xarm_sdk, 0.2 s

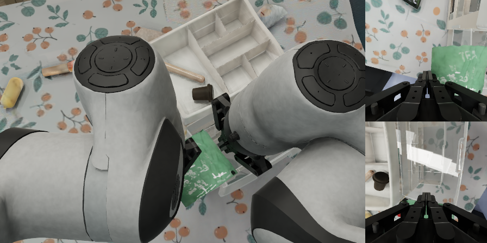R 346 -94 224, 23 13 -97, -93 -28 -26, 2. L 307 14 221, -7 -8 -99, 31 -95 6, 1. Camera 118 39 876, 39 -11 -91, -26 -97 0
right.set_servo_cartesian([345.8, -94.1, 223.7, -165.2, 3.0, -72.4])
right.set_gripper_position(16)
left.set_servo_cartesian([306.7, 14.5, 221.0, 176.6, 5.1, 17.6])
left.set_gripper_position(14)

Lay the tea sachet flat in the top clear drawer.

right.set_servo_cartesian([351.1, -118.0, 224.9, -165.0, 3.9, -72.3])
right.set_gripper_position(1)
left.set_servo_cartesian([319.6, -24.0, 223.3, 176.0, 5.1, 16.9])
left.set_gripper_position(0)
